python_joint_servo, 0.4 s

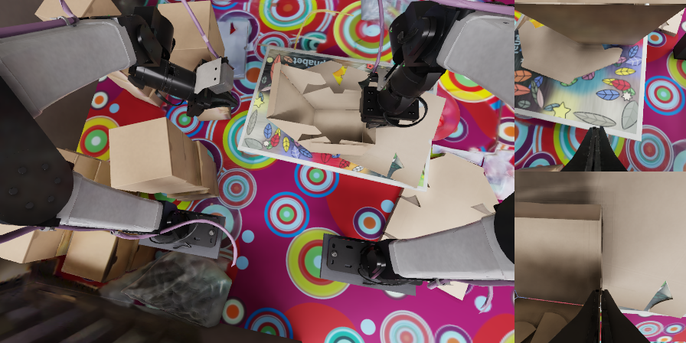R joints 7 104 71 -60 0 7, 305 -191 270, -6 -1 -100, 1 -100 1, 2. L joints 6 97 59 -52 49 89, 296 133 316, 9 -75 -65, -99 -12 1, 0. Camera 62 2 756, 19 10 -98, 16 -98 -8
right.servo_j([0.127, 1.810, 1.238, -1.054, 0.004, 0.120])
right.gripper.move(0.002)
left.servo_j([0.102, 1.688, 1.038, -0.906, 0.861, 1.545])
left.gripper.move(0.000)

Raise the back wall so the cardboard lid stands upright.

right.servo_j([0.144, 1.823, 1.184, -0.961, 0.053, 0.125])
right.gripper.move(0.000)
left.servo_j([-0.028, 1.659, 0.889, -0.561, 0.965, 1.268])
